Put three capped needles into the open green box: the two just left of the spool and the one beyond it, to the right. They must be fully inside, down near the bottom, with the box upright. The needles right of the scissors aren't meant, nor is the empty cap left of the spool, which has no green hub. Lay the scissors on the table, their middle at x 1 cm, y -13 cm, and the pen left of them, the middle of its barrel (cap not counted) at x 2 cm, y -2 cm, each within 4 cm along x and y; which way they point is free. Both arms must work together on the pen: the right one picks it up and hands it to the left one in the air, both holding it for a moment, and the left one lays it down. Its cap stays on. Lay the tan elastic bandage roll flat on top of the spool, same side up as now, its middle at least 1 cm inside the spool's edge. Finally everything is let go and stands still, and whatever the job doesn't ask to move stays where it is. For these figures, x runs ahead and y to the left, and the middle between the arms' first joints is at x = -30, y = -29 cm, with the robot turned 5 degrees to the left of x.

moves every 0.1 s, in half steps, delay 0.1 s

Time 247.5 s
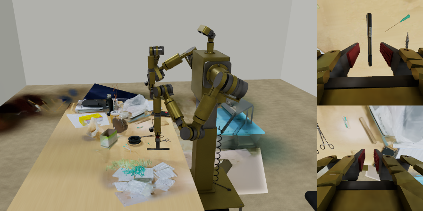C520 R486666757501600500481500598021e490621817 L497707637501600501499499600047e539664595

hold
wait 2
L492498503500504500500e496496500
L473496507500512500500e482486502
L450492513500518502500e467472507
L430486517498526502500e452456513
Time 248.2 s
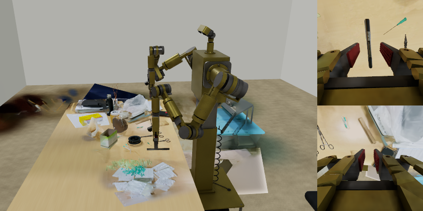C520 R486666757501600500482500598021e490621818 L492706639501600501507499600047e534660596

L418480518498532500500e442444516
L410472519500532500500e438432518
L408466518500532500500e440426520
L412462515500532500500e443422522
L420462514502528500500e454426519
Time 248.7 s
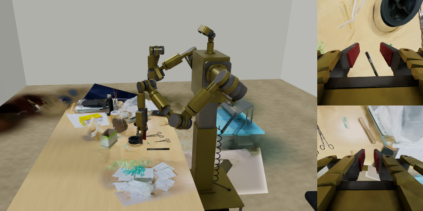C520 R486666757501600500482500598021e490621818 L471700643501600500535500594047e522646600

L434464511502522500500e464434516
L453470507502516502500e475450511
L472480503502510502500e485470506
L490492501e494488503
hold
